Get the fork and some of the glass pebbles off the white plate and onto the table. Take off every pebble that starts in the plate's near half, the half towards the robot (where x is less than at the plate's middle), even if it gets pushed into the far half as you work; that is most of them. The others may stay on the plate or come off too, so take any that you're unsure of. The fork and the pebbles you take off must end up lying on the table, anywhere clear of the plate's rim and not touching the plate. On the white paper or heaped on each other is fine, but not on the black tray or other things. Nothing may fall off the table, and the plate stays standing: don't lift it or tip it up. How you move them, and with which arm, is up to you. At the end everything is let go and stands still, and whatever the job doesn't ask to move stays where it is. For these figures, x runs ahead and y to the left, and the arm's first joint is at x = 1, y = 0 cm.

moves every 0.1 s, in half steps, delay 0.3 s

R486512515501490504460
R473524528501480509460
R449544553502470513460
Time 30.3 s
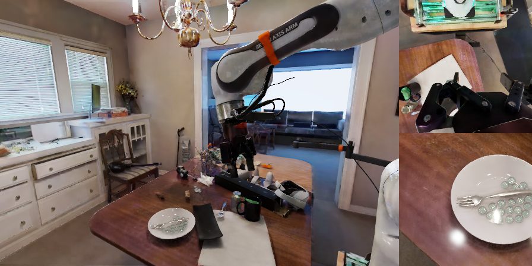C512 R536566380519595473431493428089e611469325

R431560569503466515467
R415574588502462513477
R404582601504462512488
R398588609502460510500
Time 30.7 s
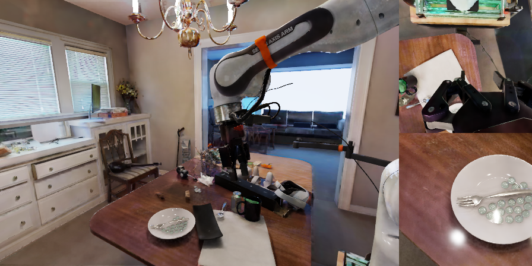C512 R531571385515596476440490421054e607469328

R396592613504460509500
R396592616504460509500
R396594616507460510500
R396594616507460510500
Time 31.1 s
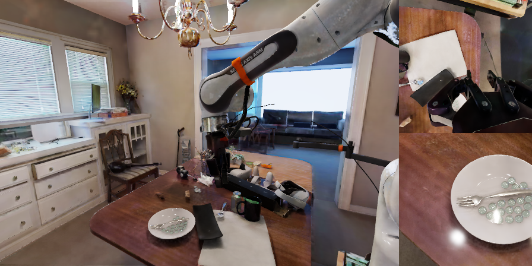C512 R518583397512597480456487411042e594471339

R397594615508460509500
R399596614507460507500
R400598616507460507500
R400602616508460509500
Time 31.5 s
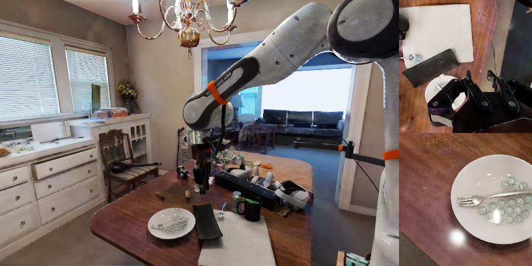C512 R503596412508598484474487404042e579478351

R401606617508460509500
R404612615510460508500
R404614611510458508500
R409612600510458508500
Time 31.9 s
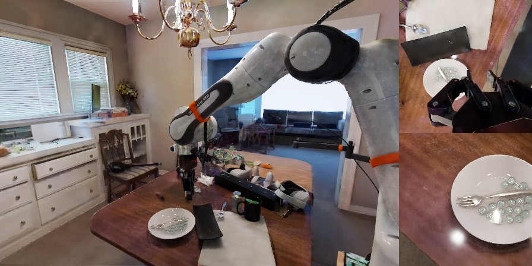C512 R490610425506599489493489401042e566489362

R416608593508460509500
R430596578508460509500
R442584567510460508500
R456564552510466508500
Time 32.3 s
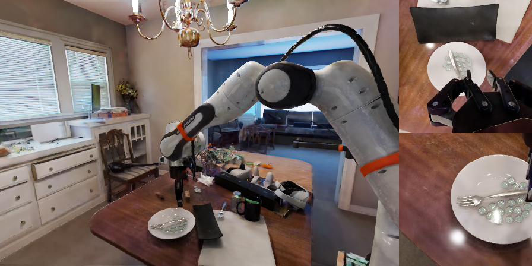C512 R478626438504600494513493401042e556503372

R466548538509470506500
R476528529506480505500
R483516521505486504500
R490506517504490502500
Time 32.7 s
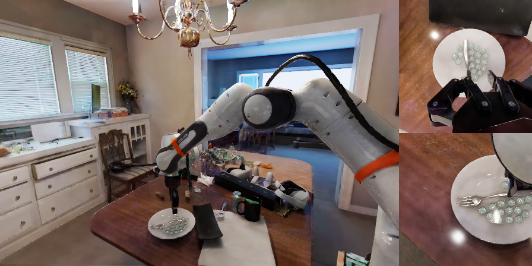C512 R472637445502600498529498404042e551514377

R493504515503494501500
R494502512
R495504511
R497504509
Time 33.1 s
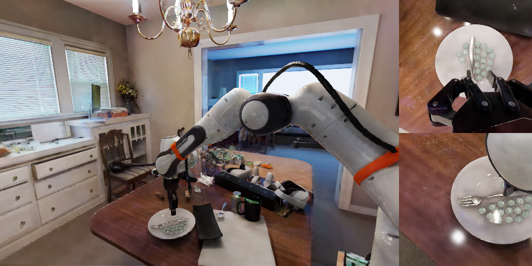C512 R471639446501600499533499406042e551517378

R498506508
R498506508
R499504506
R499504506
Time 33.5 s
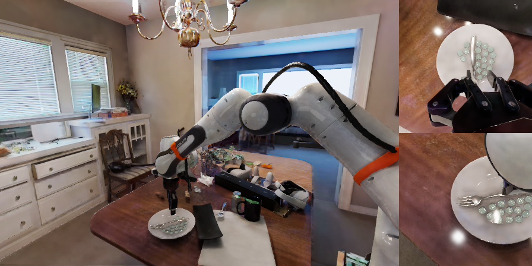C512 R470639447501600500534500406042e550517378

R499502506
R499502506
R501502504
R501502504
R499502503
hold
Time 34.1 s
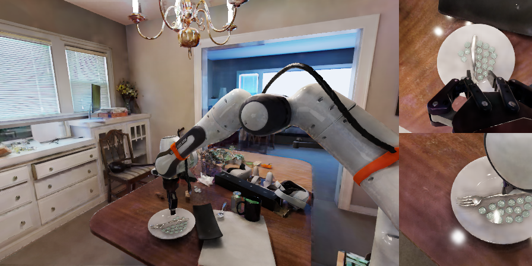C512 R470639447501600500534500406042e550518378

hold
hold
hold
hold
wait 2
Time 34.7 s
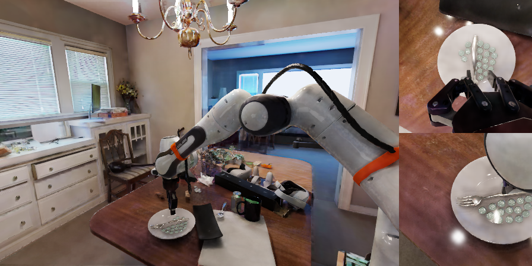C512 R470639447501600500535500406042e551518379

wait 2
R502518499
R502534499
R502556499
R498570501501498502500
R495568503
R493562507
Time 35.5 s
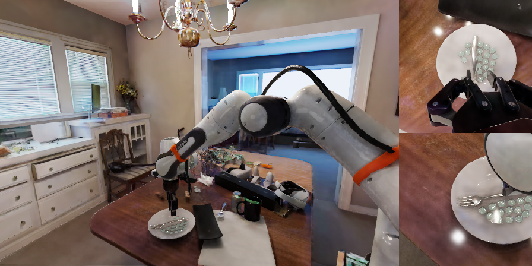C512 R471642447501600499535499406042e550520379

R491544508
R491528508
R491514508
R493506507
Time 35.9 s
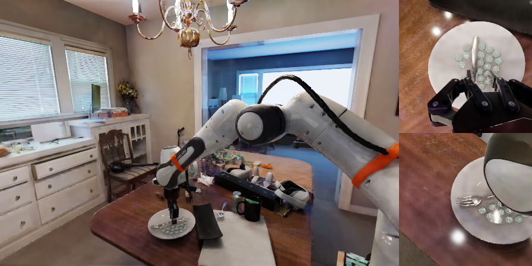C512 R471652446502600499536498407042e549525380

R493502507
R493500505
R495502503502500503460
R495502503501500502460
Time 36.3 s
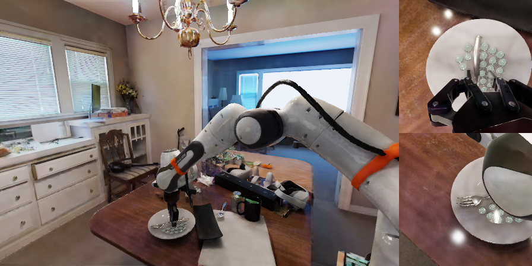C512 R471654447501600499536499407042e548527381

R495502503501500502461
R498502504501500502472
R498502504501500502483
R498502501501500502488
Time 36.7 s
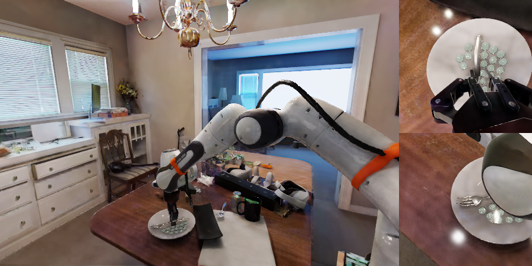C512 R470654447501600499536499407018e548528381

R498502501501500502488
R498502501501500502488
hold
hold
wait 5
